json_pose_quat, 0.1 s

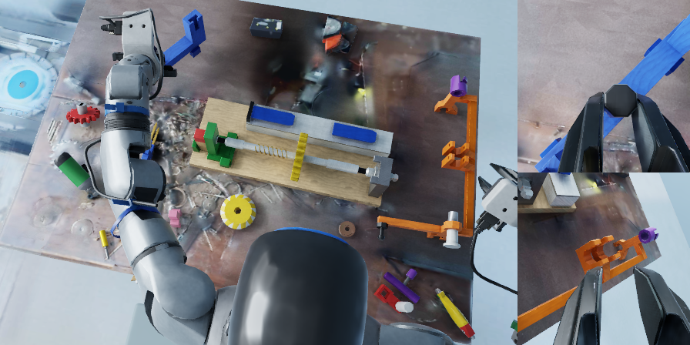R 287 -266 157, 72 46 -52, 69 -37 62, 23. L 432 318 89, 68 13 -72, 18 -98 -1, 18. Camera -1 41 859, 31 6 -95, 19 -98 0
{"right": {"position": [0.287, -0.266, 0.157], "rotation": [0.060, 0.671, 0.558, 0.484], "gripper": 0.023}, "left": {"position": [0.432, 0.318, 0.089], "rotation": [0.037, -0.925, -0.083, -0.370], "gripper": 0.018}}

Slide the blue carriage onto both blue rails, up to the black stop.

{"right": {"rotation": [0.060, 0.671, 0.559, 0.484]}, "left": {"position": [0.427, 0.277, 0.122], "rotation": [0.012, -0.925, -0.034, -0.379], "gripper": 0.003}}
